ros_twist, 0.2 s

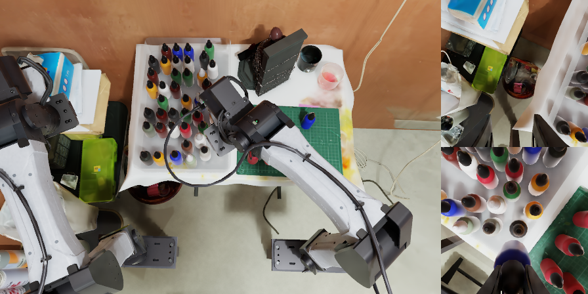R 267 11 193, 30 24 -92, 59 -81 -2, 17. L 264 353 278, 44 20 -88, 42 -91 0, 31. Camera 4 7 897, 31 1 -95, 3 -100 0

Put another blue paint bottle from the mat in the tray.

right_twist: {linear: {x: 0.019, y: 0.141, z: -0.001}, angular: {x: 0.00, y: -0.01, z: 0.28}}
right_gripper: {position: 0.000}
left_twist: {linear: {x: 0.000, y: 0.000, z: 0.000}, angular: {x: 0.00, y: 0.00, z: 0.00}}
left_gripper: {position: 0.030}
